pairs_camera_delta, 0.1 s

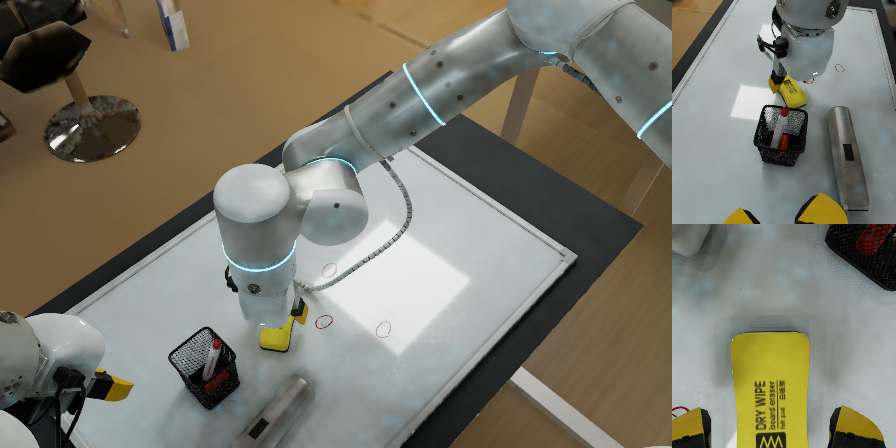R -101 169 1116, 1 61 79, -99 -13 11, 69. L -287 209 822, 33 18 93, 79 49 -37, 24. Camera 1018, 0 -61 -79

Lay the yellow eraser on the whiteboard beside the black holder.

R: position x=+0 y=+0 z=+0 rotation rx=+0.0 ry=+0.1 rz=+0.0 grip=+1 | L: position x=+0 y=+0 z=+0 grip=-1
